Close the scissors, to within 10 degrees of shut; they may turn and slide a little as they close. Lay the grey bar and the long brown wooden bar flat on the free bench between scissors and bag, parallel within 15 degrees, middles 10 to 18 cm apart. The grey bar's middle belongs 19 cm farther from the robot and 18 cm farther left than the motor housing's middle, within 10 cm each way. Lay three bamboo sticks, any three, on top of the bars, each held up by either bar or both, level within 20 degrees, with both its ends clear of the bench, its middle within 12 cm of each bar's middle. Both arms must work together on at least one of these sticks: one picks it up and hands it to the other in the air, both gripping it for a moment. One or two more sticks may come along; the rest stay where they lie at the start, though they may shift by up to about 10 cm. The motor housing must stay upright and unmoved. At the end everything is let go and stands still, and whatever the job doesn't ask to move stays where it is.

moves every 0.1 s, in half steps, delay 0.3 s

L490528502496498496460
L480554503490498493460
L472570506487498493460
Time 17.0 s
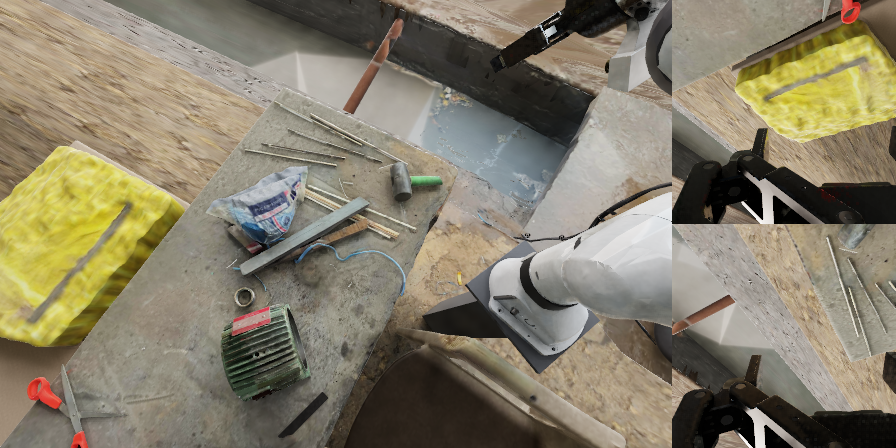C570 R571598363475590536419501442087e641550232 L372596227475588540417502445088e464551108

L473564507489498494460
L476562502489496492460
L475564503489496492460
L472562506490496493460
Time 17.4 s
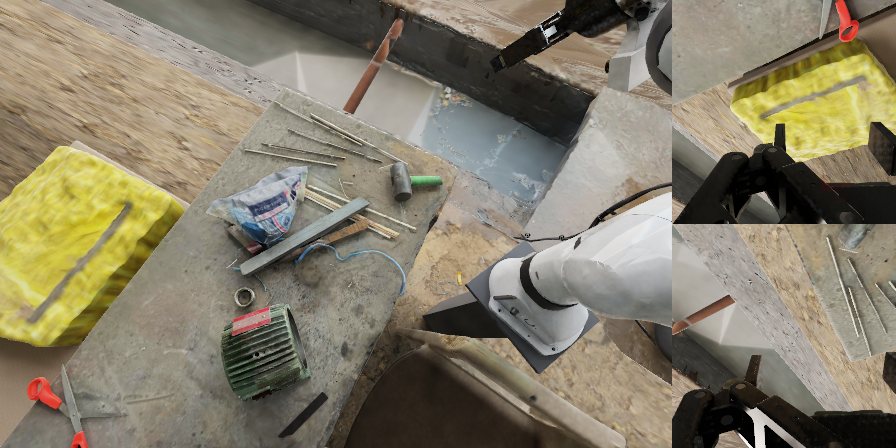C570 R571598363475590536419501442087e641550232 L368607227479592534417502444059e460545114

L475562506490498493467
L475562503489498492478
L473562505487498493488
L473562507487496493500
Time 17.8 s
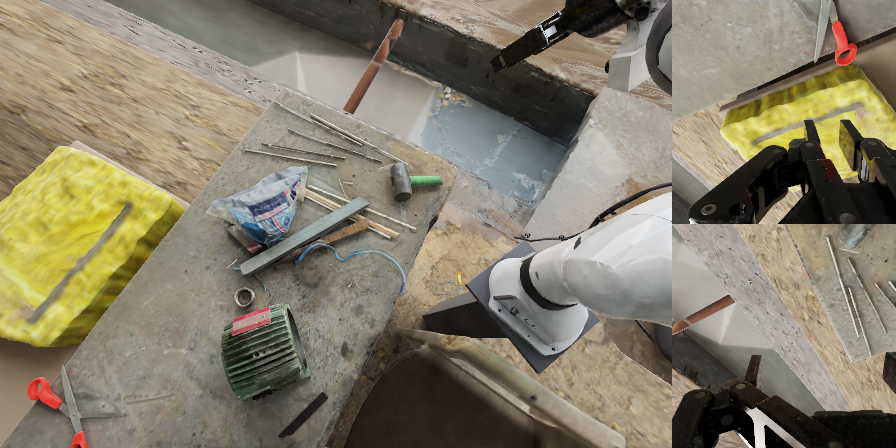C570 R571598363475590536419501442087e641550232 L364621228484595526419502441017e453536124

L476562507490496493500
L475562506490498493500
L475562506489498492500
L476564507489496492500
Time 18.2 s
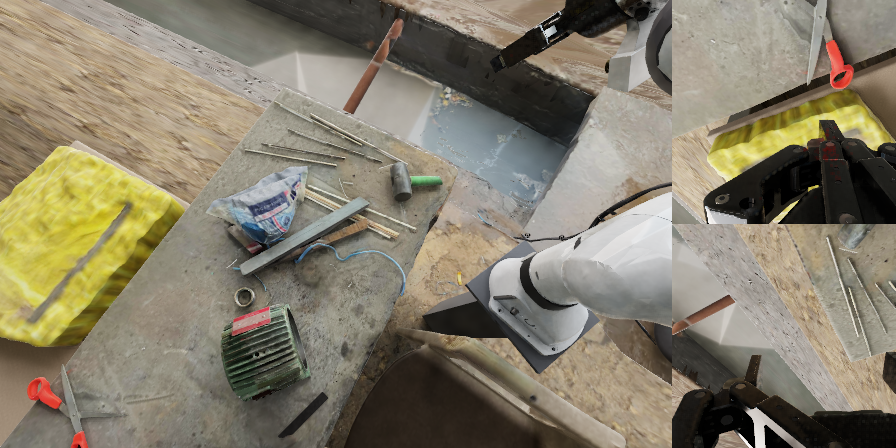C570 R571598363475590536419501442087e641550232 L359634228489598516421501439000e443528137

L475562509489498492500
L476564507491498492500
L475562506491496492500
L485536504494498494500
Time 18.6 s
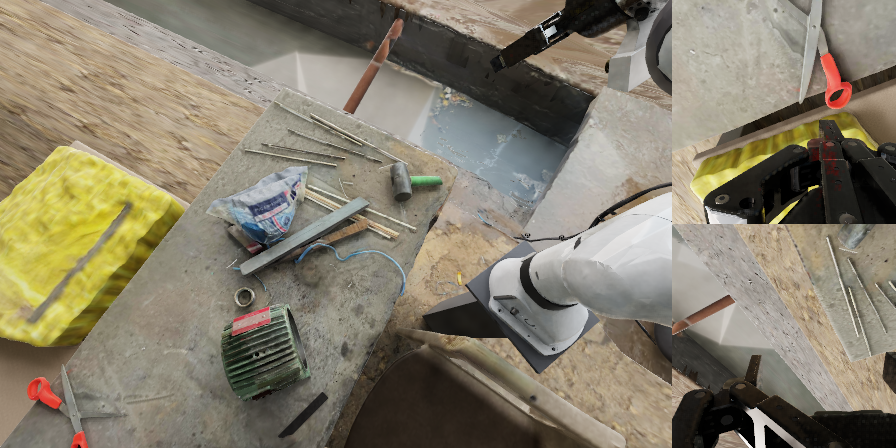C570 R571598363475590536419501442087e641550232 L354648229494600507422500438000e432524152

L487532507
L487530504499500499500
L484544502
L489526506
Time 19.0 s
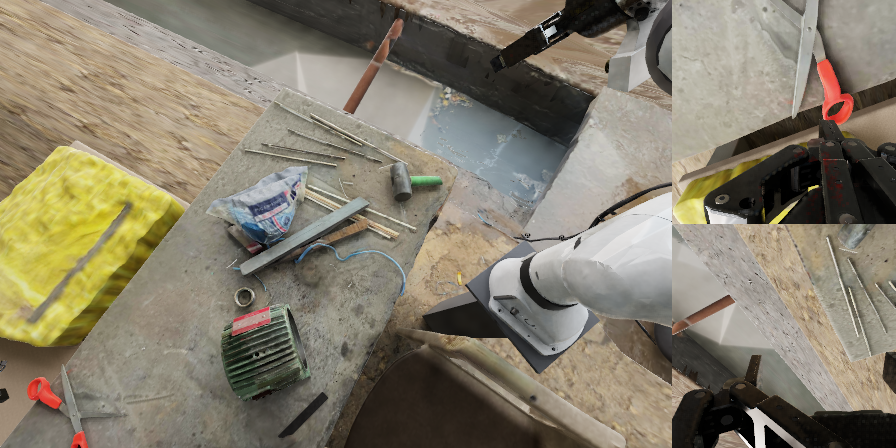C570 R571598363475590536419501442087e641550232 L350659229499600502423500436000e423524165

L493514507
L493516502
L492522500
L492520503
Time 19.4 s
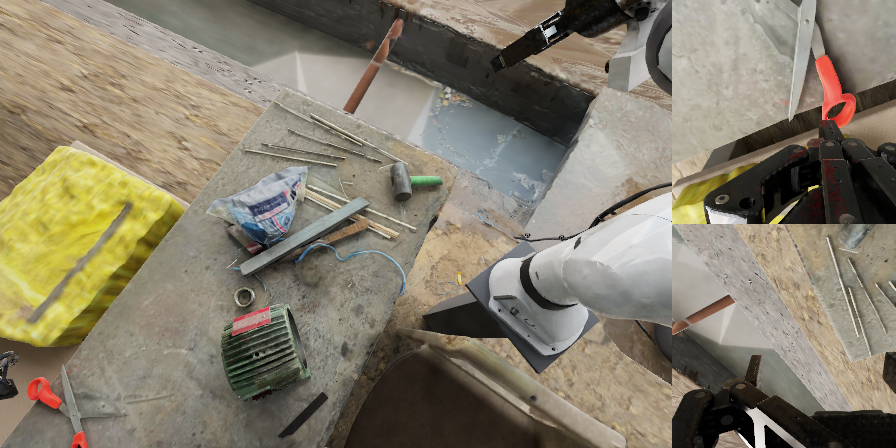C570 R571598363475590536419501442087e641550232 L348665230499600500423500436000e419525172

L494512503
L494512503
L494516503
L494516503
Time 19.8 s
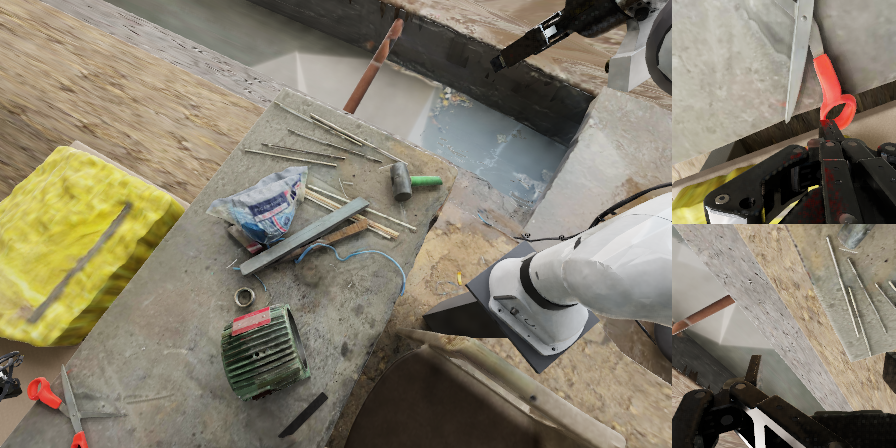C570 R571598363475590536419501442087e641550232 L347668230500600501423500436000e417526175

L497508503
hold
hold
hold
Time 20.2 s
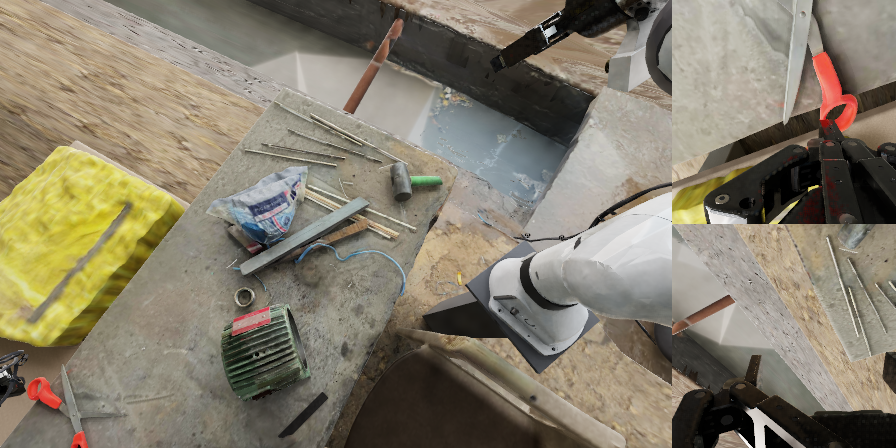C570 R571598363475590536419501442087e641550232 L346671230500600501423500436000e415527177

hold
L506522497500498500500
L511546494500496500500
L511564494
L510558498500496500500
L504532501
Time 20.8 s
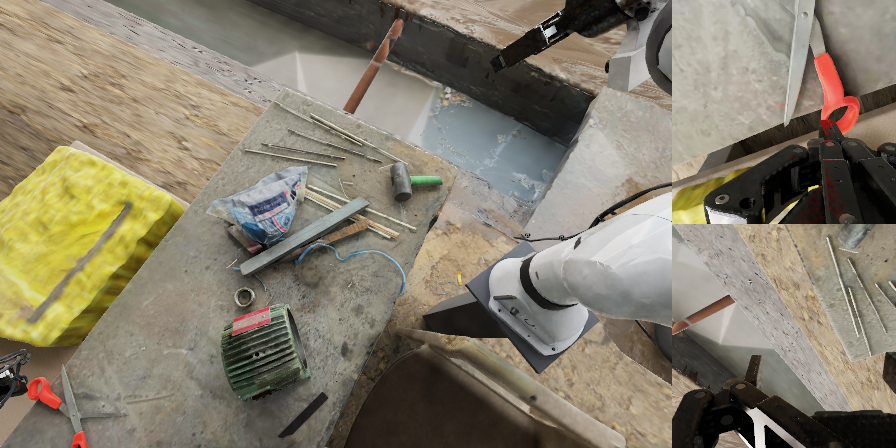C570 R571598363475590536419501442087e641550232 L347673230500600501424500435000e414528179

L500524500
L497524500
L499532499
L499526501
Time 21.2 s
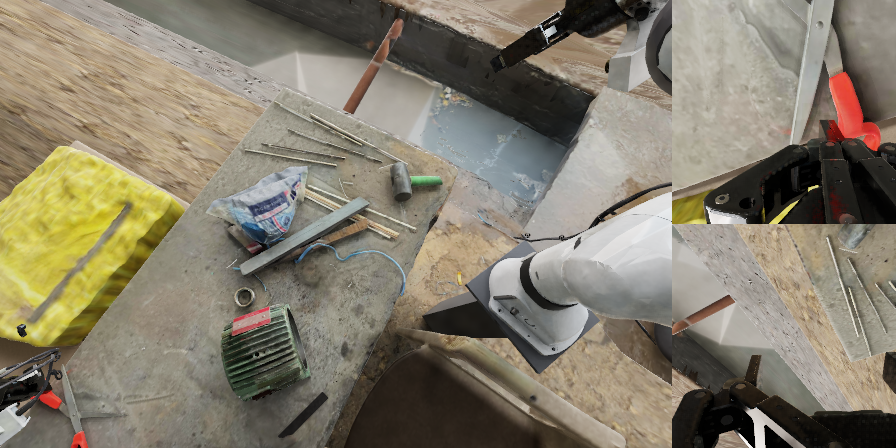C570 R571598363475590536419501442087e641550232 L349683229500600500425500434000e410531186

L499514501
L497508500
L497508500
L499508501500500500516
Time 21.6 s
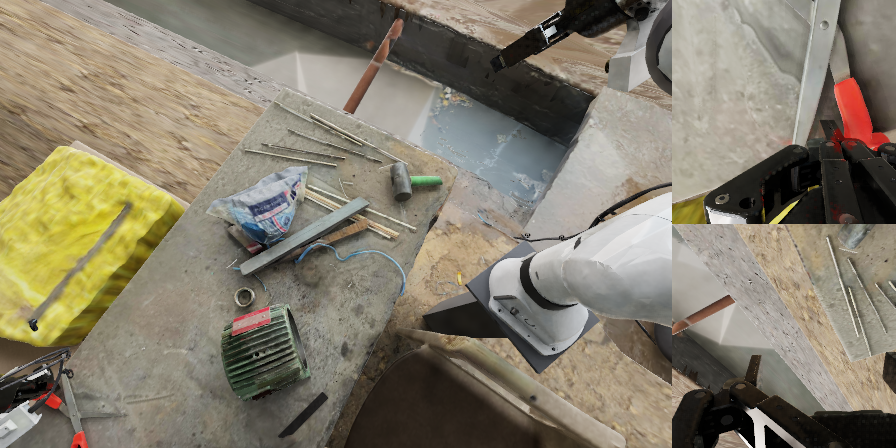C570 R571598363475590536419501442087e641550232 L349688229500600500425500434000e408533190

L499506501500500500516
L500504497500500500530
L501504493500500500520
L504506493500500500534
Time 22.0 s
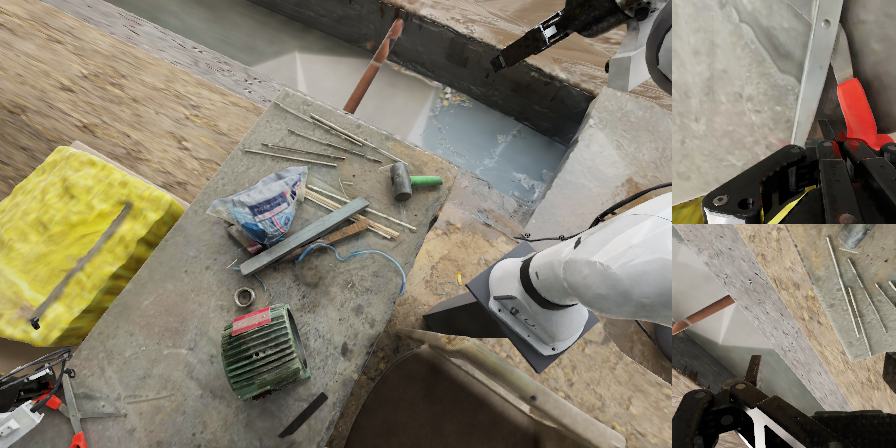C570 R571598363475590536419501442087e641550232 L349689229500600500425500434008e407533191

L506506494501500501527
L504506496501500501531
L503508494500500500521
L501506496500500500512
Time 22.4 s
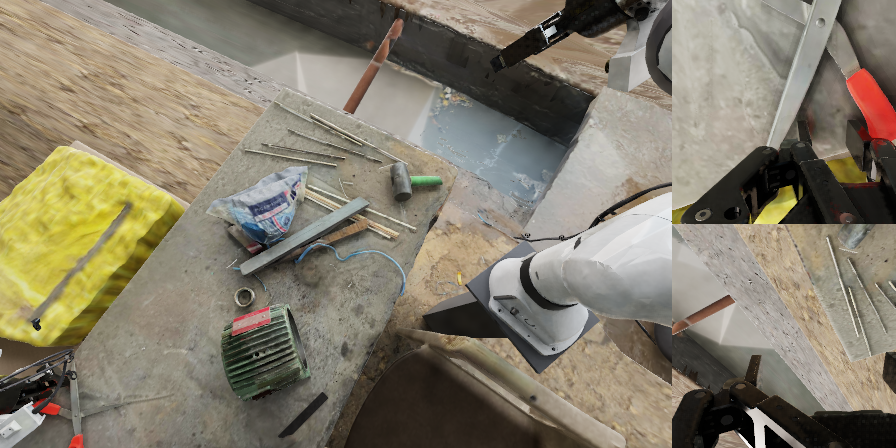C570 R571598363475590536419501442087e641550232 L350690228500600500425500434038e407534191

hold
hold
hold
hold
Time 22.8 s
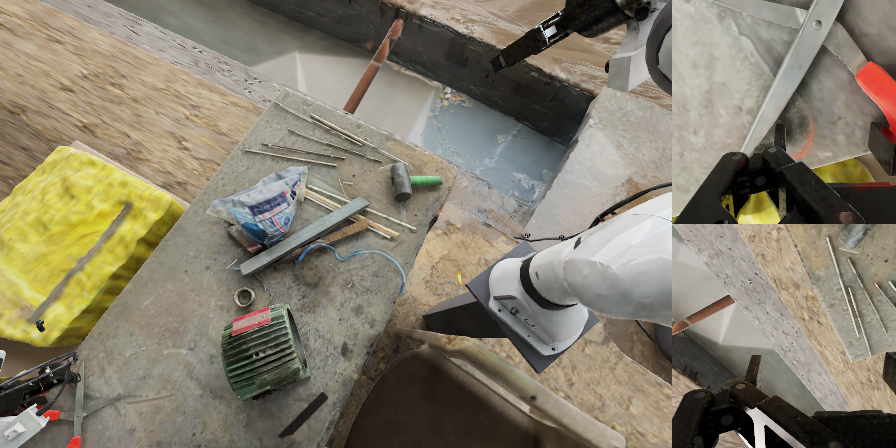C570 R571598363475590536419501442087e641550232 L350691228500600501425500434064e407534191

L500486497500514500500
L503468494500528500500
L510466490500534500500
L515476484499536499500
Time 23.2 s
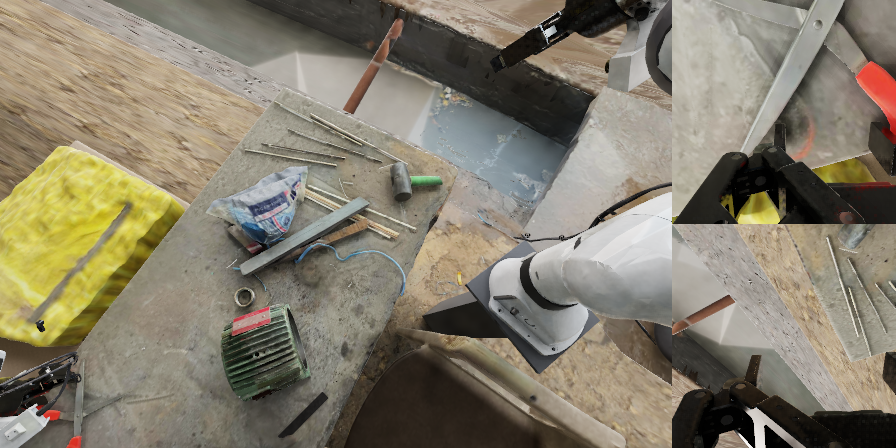C570 R571598363475590536419501442087e641550232 L350691228500600501424500436064e407533190

L518494481499538499500
L518496484500538500500
L520494483500536500500
L520496483500538500500
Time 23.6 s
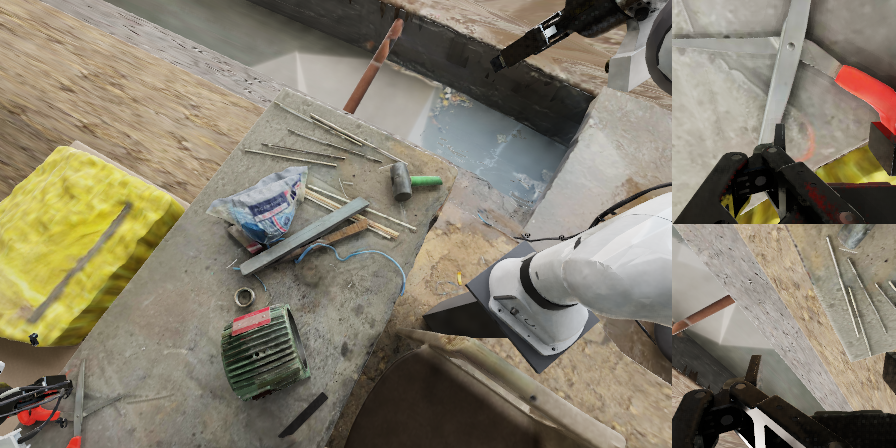C570 R571598363475590536419501442087e641550232 L352686226500600501410500457064e410530185

L518498484500538500500
L517498483501536501500
L520498483501538501500
L518496484500538500500
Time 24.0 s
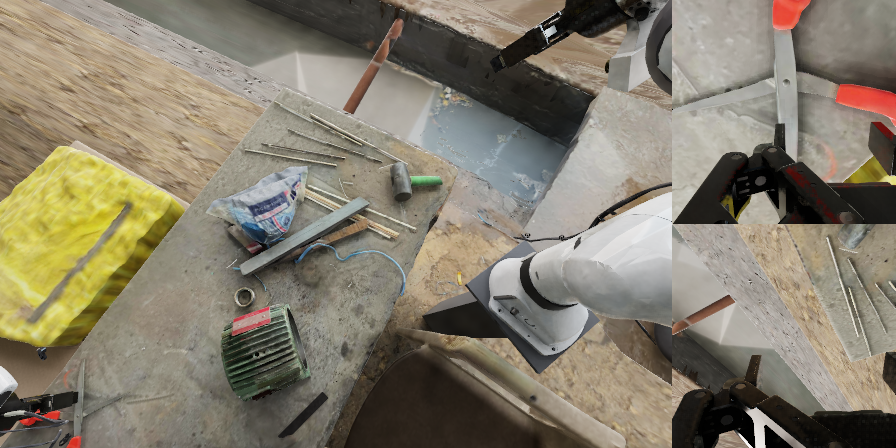C570 R571598363475590536419501442087e641550232 L356686223501600500401501485064e412529182

L518498484500538500500
L517498483500538500500
L518502481500536500500
L515504484500536500500
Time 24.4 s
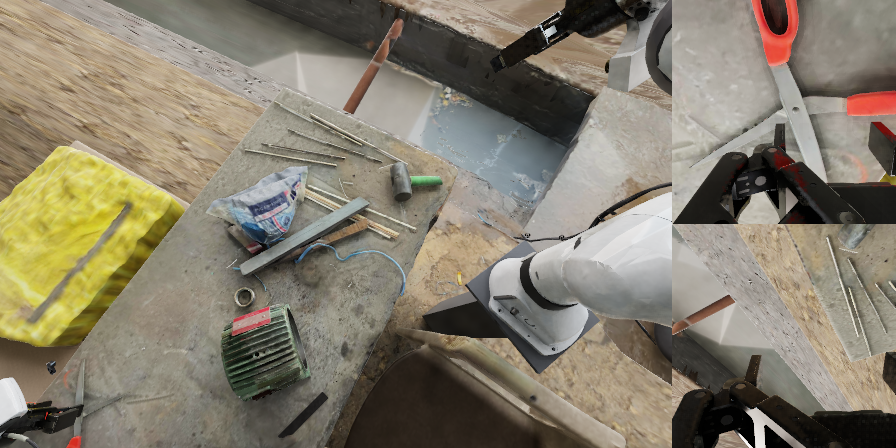C570 R571598363475590536419501442087e641550232 L360686220500600500401500514064e413528179

L511514491500528500500
L507518496501518501500
L503520497500512500500
L503516497500510500500
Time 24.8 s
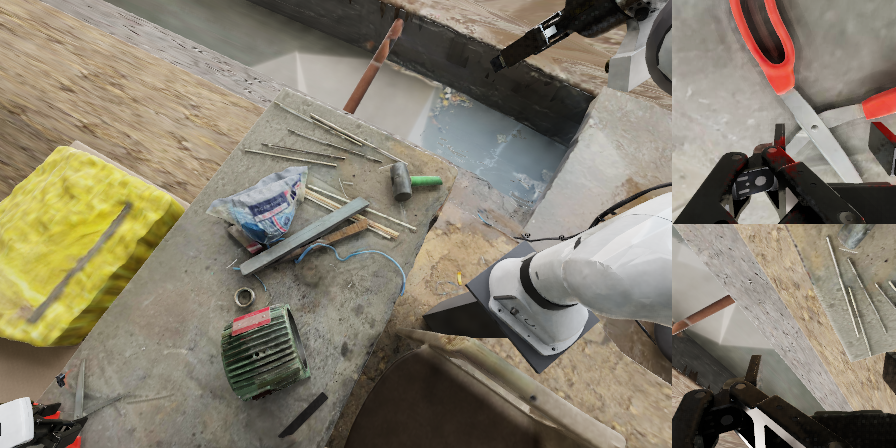C570 R571598363475590536419501442087e641550232 L364687217501600500408501540064e414528178

L501508499
L500508500
L501510501
L500506500500500500492
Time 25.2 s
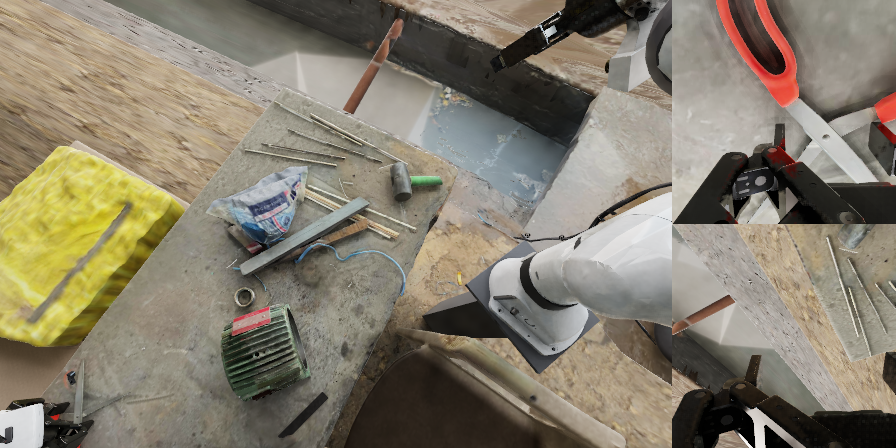C570 R571598363475590536419501442087e641550232 L365690216501600500412500548064e412529181

L499500501500500500492
L500500500500500500494
L500500500
hold
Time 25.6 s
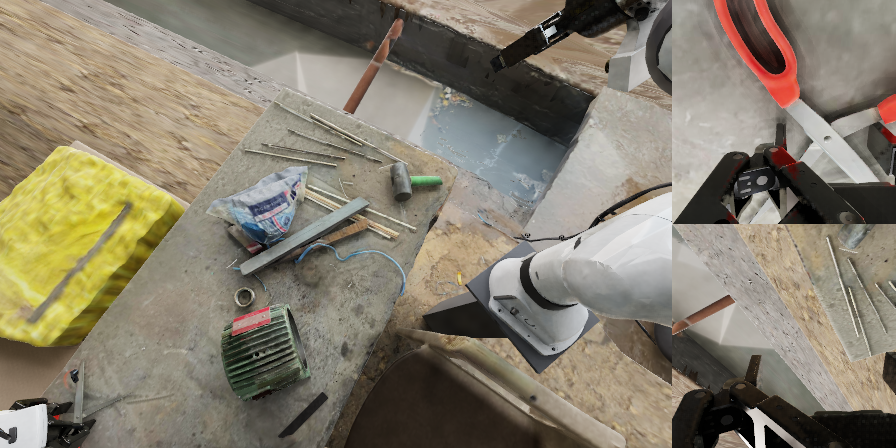C570 R571598363475590536419501442087e641550232 L365691216500600500413500548059e411529182

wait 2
L500498500
L500496500500500500492
L500496500500500500492
L500496500500500500486
L501498499500500500492
L501496501500500500484
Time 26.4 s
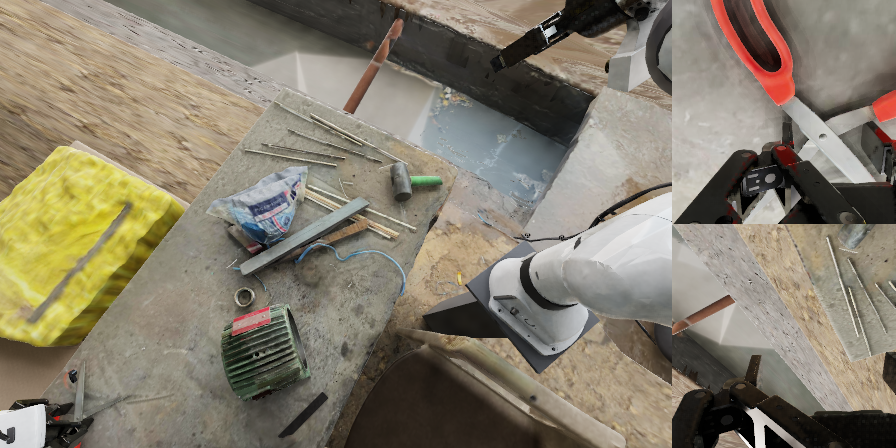C570 R571598363475590536419501442087e641550232 L365690216500600501413500548051e411529181

L503494500500500500490
L503496500500500500478
L500496497500500500486
L500498500500500500489
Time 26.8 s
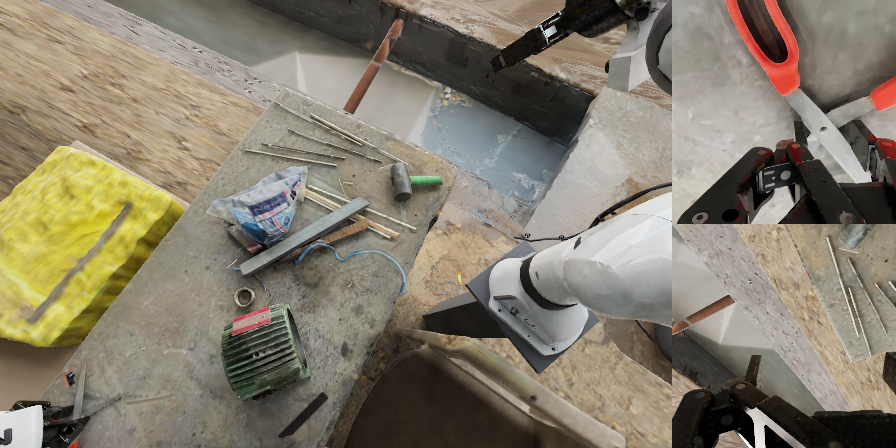C570 R571598363475590536419501442087e641550232 L365689216501600500413500549034e412528180

L501498499500500500494
L500498500500500500494
L500498500500500500494
L500498500500500500514
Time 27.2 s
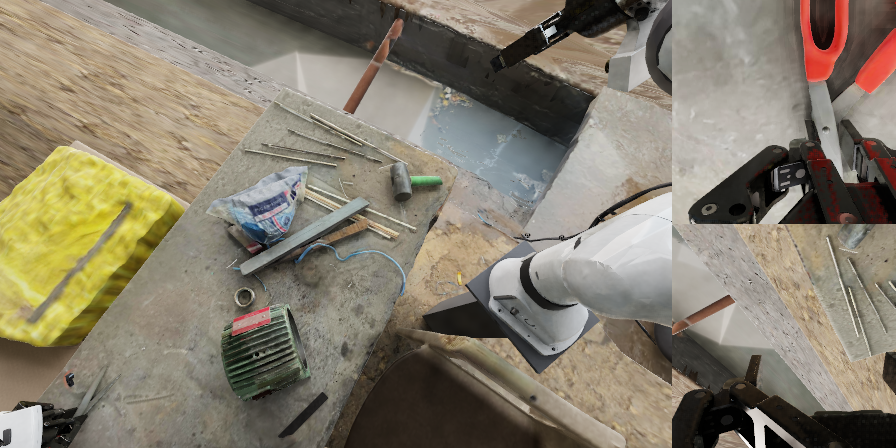C570 R571598363475590536419501442087e641550232 L365689216501600500413500549022e413528179

L501500501500500500514
L501470501500500500514
L503442503
L514426511
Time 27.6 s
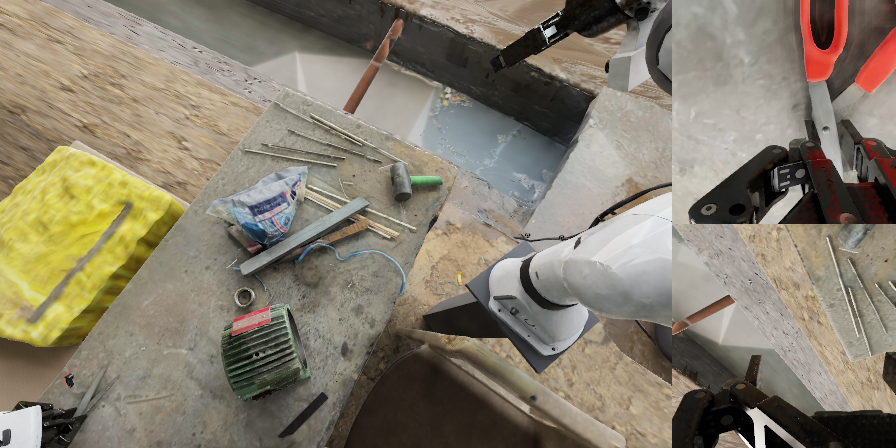C570 R571598363475590536419501442087e641550232 L365689216501600500413500549027e414528178

L527438518
L541464532500502500510
L546472542499504501510
L551484545499506501507
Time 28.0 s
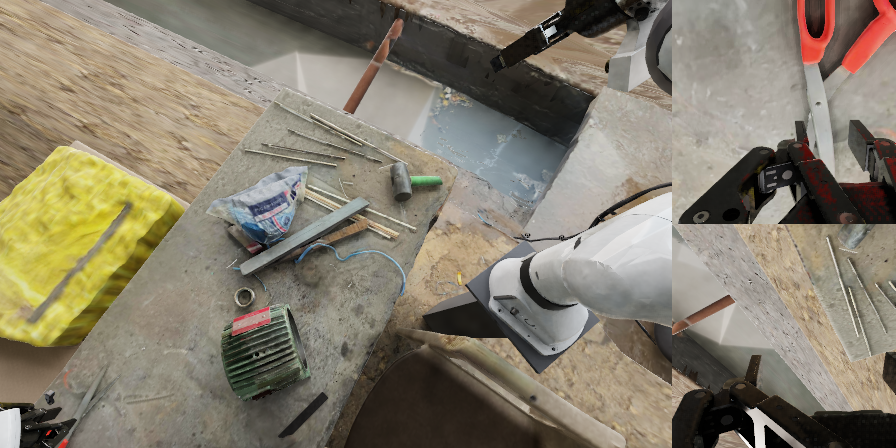C570 R571598363475590536419501442087e641550232 L367678218501600501413500549036e422525168

L550488546499508501500
L550492546500506500500
L552492547499506499500
L552490547499506499500
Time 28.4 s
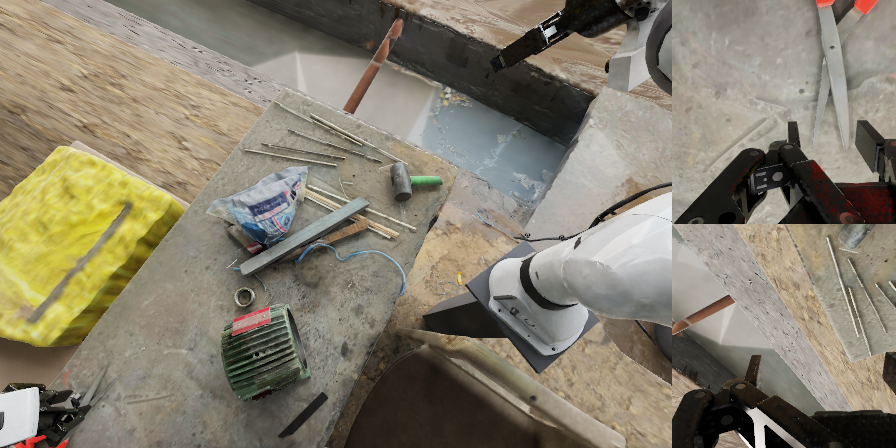C570 R571598363475590536419501442087e641550232 L376672226500600500415500552047e429524163

L552492547500506500500
L552494547500506500500
L553494546500506500500
L552492550499506499500
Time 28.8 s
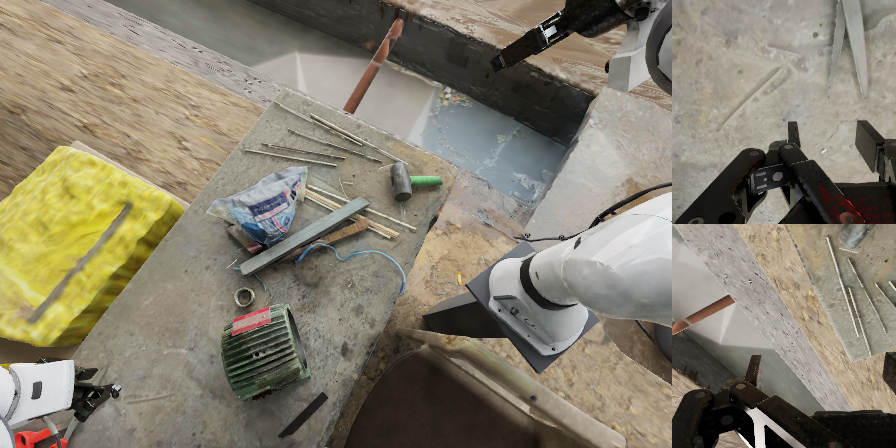C570 R571598363475590536419501442087e641550232 L387670236500600499417500556047e431524164

L550494549499506499500
L552494550499508501500
L553496549499508501500
L553494546500506500500
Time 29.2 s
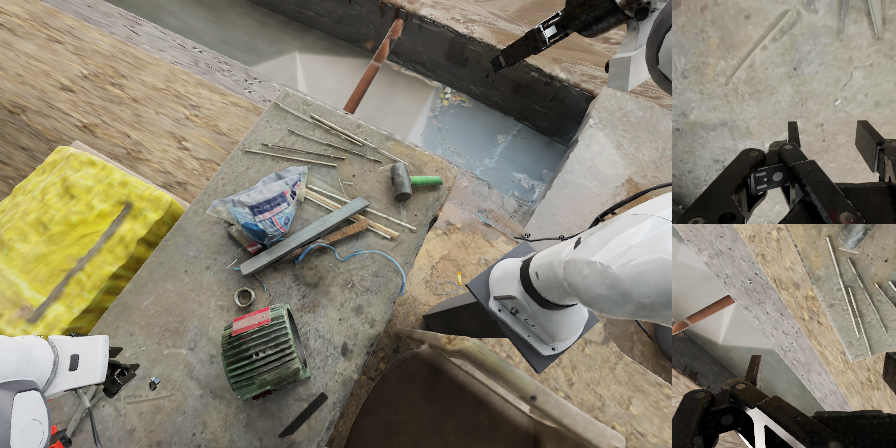C570 R571598363475590536419501442087e641550232 L398669245499600499420500561047e432524166

L549494547499506499500
L552494547499506499500
L553496549497506500500
L553498549499506501500
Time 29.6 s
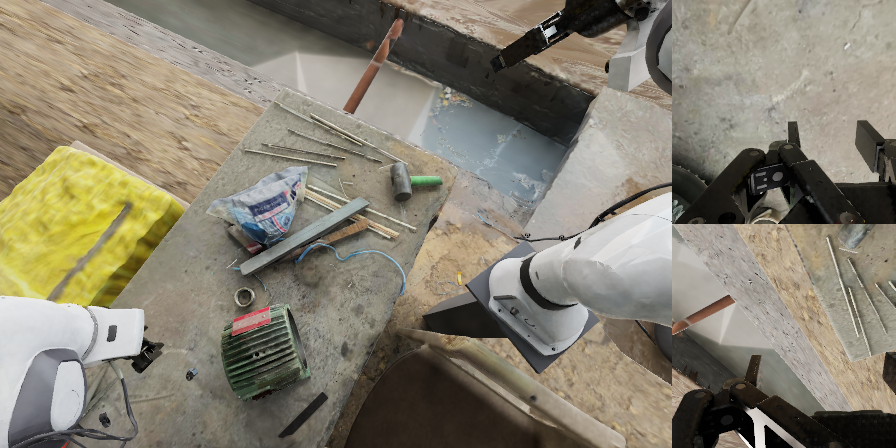C570 R571598363475590536419501442087e641550232 L409667255498600499424499565047e433524170

L552498547499508501500
L553500546500508500500
L553500546499506499500
L553504546499506499500
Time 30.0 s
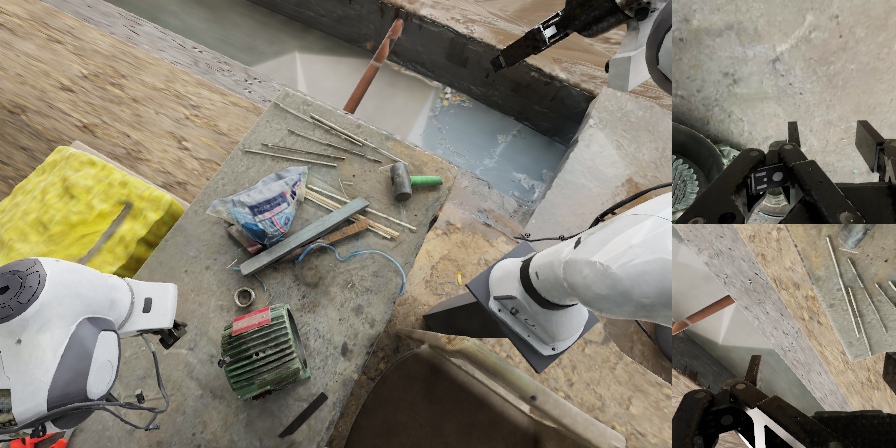C570 R571598363475590536419501442087e641550232 L420666265498600498427500569047e433525176

L554504547497506500500
L556508546499506501500
L556508546499508501500
L554508545500508500500
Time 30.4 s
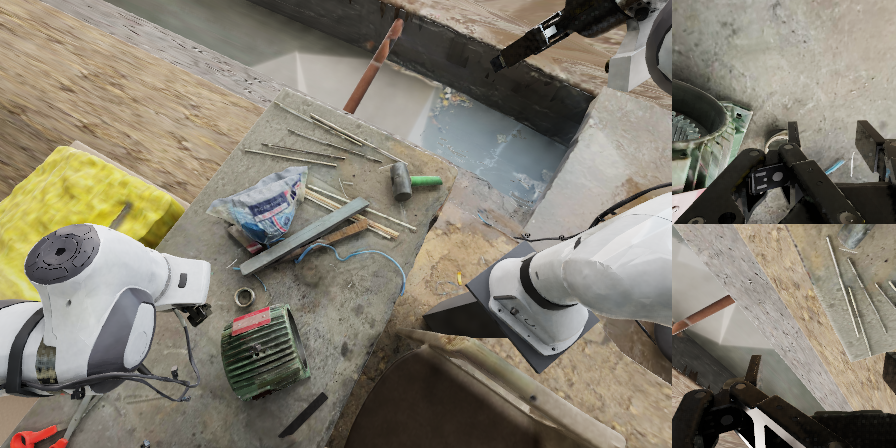C570 R571598363475590536419501442087e641550232 L431665274498600498431500573047e432526183

L553508546500506500500
L554508545499506501500
L557508545497506500500
L557508547499506499500
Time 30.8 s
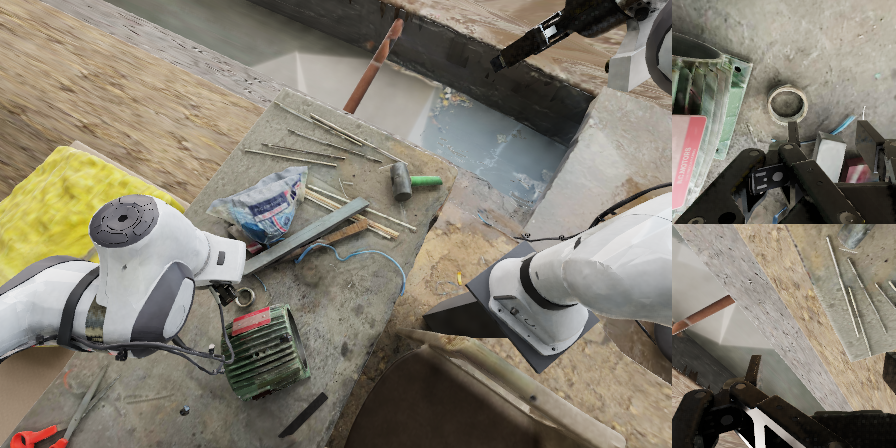C570 R571598363475590536419501442087e641550232 L443667283497600498435500576047e433529191

L553508546499508499500
L554508545499508501500
L557508545499506501500
L559506546499506501500
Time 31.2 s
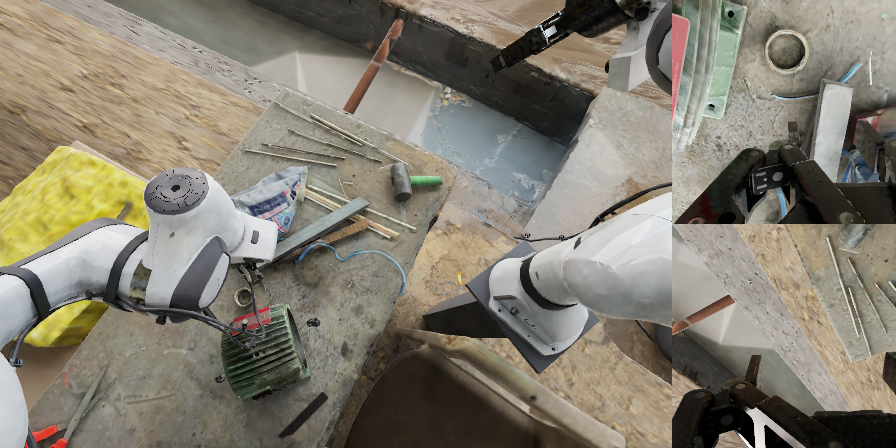C570 R571598363475590536419501442087e641550232 L454668293497600498439500579047e433533200

L556508546499506499500
L554508547499506499500
L554508545497508500500
L533506526
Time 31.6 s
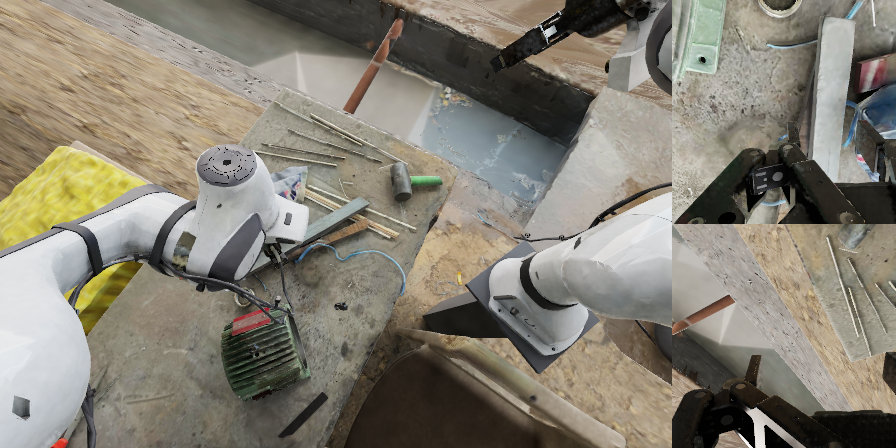C570 R571598363475590536419501442087e641550232 L466669301496600497443500582047e436539208

L531504525
L529504525
L539506529
L526508517
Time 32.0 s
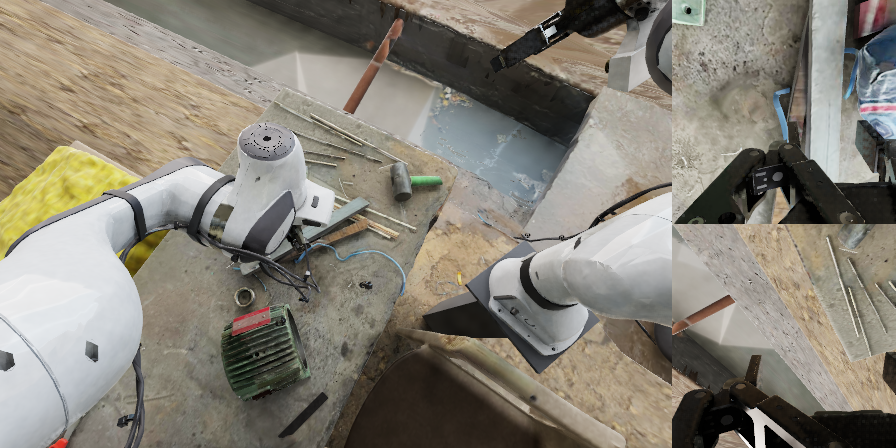C570 R571598363475590536419501442087e641550232 L475670309496600496447501585047e438544216

L514504514
L511502514
L520504517
L519506512
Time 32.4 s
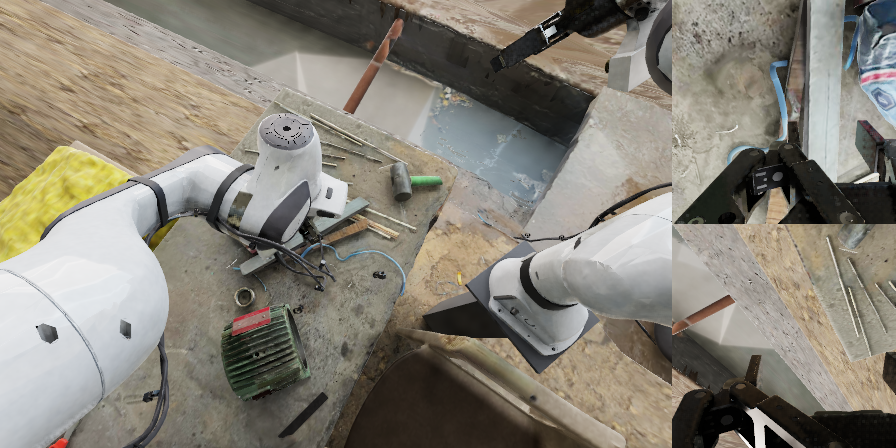C570 R571598363475590536419501442087e641550232 L481671313496600496447501585047e440548219

L514504511
L511504511
L511504511
L513504510
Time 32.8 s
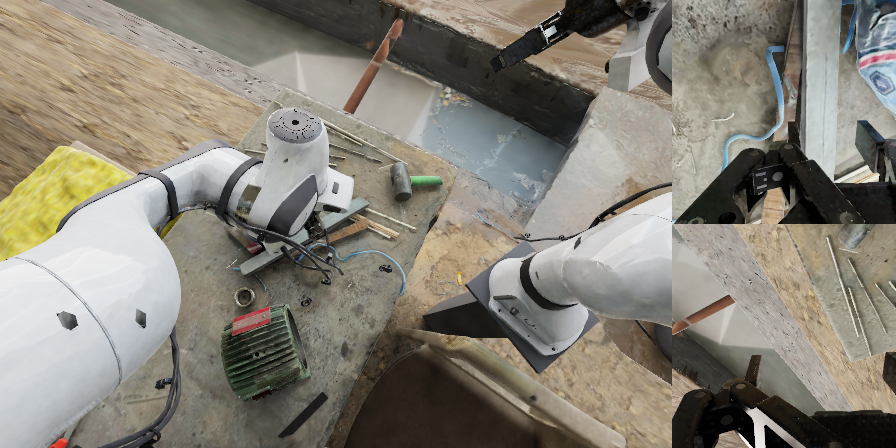C570 R571598363475590536419501442087e641550232 L483671315496600496447501585047e441550221

L509504506
L506502503
hold
hold
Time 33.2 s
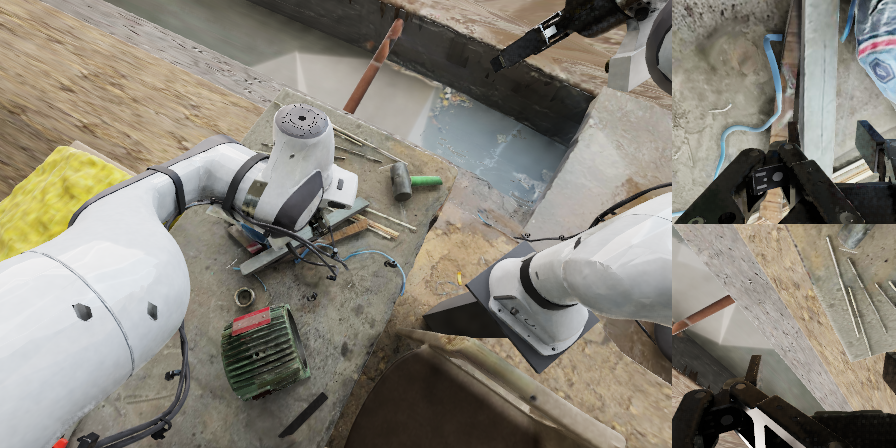C570 R571598363475590536419501442087e641550232 L485671317496600496447501585047e442552222

hold
hold
hold
hold
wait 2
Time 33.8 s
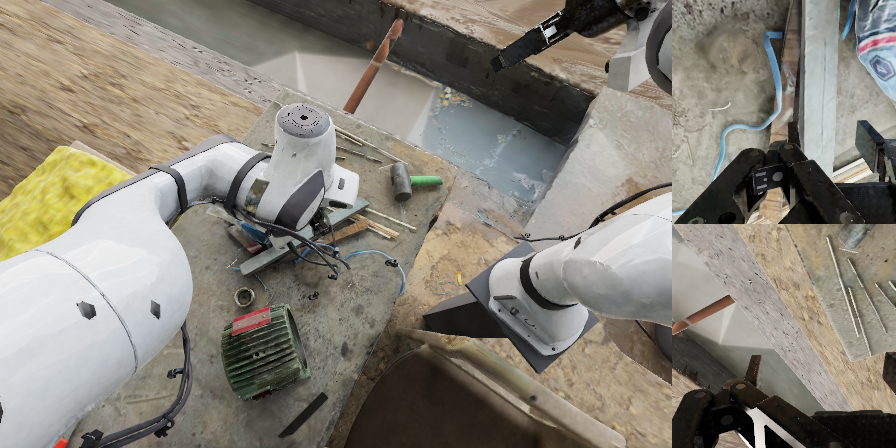C570 R571598363475590536419501442087e641550232 L486671317496600496447501585047e442552223

L499530501
L497558503
L496570504
L497558506
L499526504
L500512503
